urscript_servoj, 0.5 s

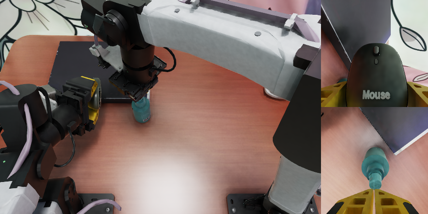R joints 51 110 97 -71 0 0, 241 72 138, 7 8 -99, 78 -62 0, 0. L joints 6 31 11 -11 26 -80, 241 184 115, 81 -35 -47, 46 -12 88, 57. Camera -29 18 581, 46 1 -89, 0 -100 -1
servoj([0.8928, 1.9113, 1.6909, -1.2439, 0.0067, 0.0030]) # right
rq_move(255) # right
servoj([0.1001, 0.5411, 0.1869, -0.2004, 0.4458, -1.3904]) # left
rq_move(100) # left

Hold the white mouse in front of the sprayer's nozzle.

servoj([0.8036, 1.8298, 1.6896, -1.3095, -0.0149, -0.1442]) # right
servoj([0.1575, 0.6379, 0.2607, -0.2556, 0.4377, -0.9287]) # left
rq_move(115) # left
